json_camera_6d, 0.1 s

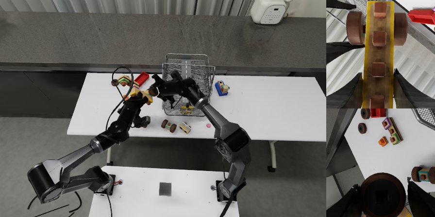R -37 -87 845, -58 -1 81, 54 74 40, 51. L -116 -56 786, 17 -64 75, -81 34 47, 31. Camera 938, -1 -53 -85
{"right": {"position": [-0.037, -0.087, 0.845], "rotation": [0.604, -0.674, 0.425, 0.543, 0.739, 0.399], "gripper": 0.051}, "left": {"position": [-0.116, -0.056, 0.786], "rotation": [0.561, 0.687, 0.462, -0.811, 0.343, 0.474], "gripper": 0.031}}

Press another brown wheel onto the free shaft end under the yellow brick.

{"right": {"position": [-0.041, -0.086, 0.847], "rotation": [0.603, -0.675, 0.426, 0.542, 0.738, 0.403], "gripper": 0.038}, "left": {"position": [-0.116, -0.056, 0.786], "rotation": [0.561, 0.687, 0.462, -0.811, 0.343, 0.475], "gripper": 0.017}}
